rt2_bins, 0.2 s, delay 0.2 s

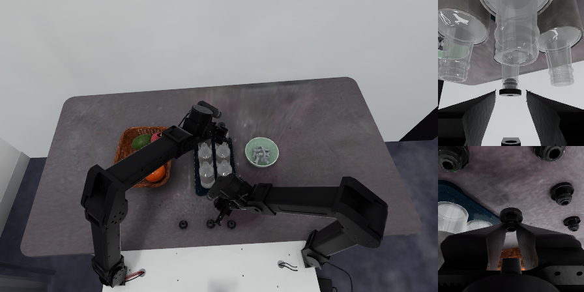R 199 -29 55, 30 47 -83, -82 57 3, 13. L 436 -50 167, 59 -50 -64, 64 77 -1, 41. Camera -93 -15 920, 51 -3 -86, -9 -100 -1

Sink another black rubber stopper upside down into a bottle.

0 130 127 145 154 114 126 255 117 134 132 103 140 138 136
